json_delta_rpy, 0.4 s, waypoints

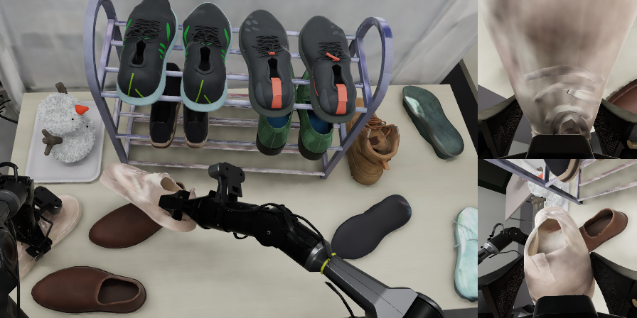R 271 42 267, 39 73 -57, 7 -64 -77, 86. L 262 430 32, -29 21 -93, -63 -78 2, 84. Camera -3 6 1046, 43 -10 -90, -5 -99 9

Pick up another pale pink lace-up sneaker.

{"right": {"grip": 0.46}, "left": {"position": {"x": 1.8, "y": 1.2, "z": 58.5}, "rotation": {"roll": 2.3, "pitch": -5.1, "yaw": 0.1}, "grip": 0.43}}
